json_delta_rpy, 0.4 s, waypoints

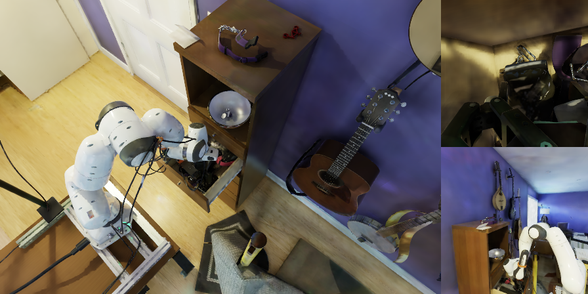R 404 -144 -37, -28 -32 -91, 8 93 -35, 68. Camera 108 -554 1327, 33 31 -89, 69 -72 0

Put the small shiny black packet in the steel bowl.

{"arm": {"position": {"x": 4.6, "y": -12.9, "z": -30.4}, "rotation": {"roll": -1.4, "pitch": -1.1, "yaw": 0.3}}}
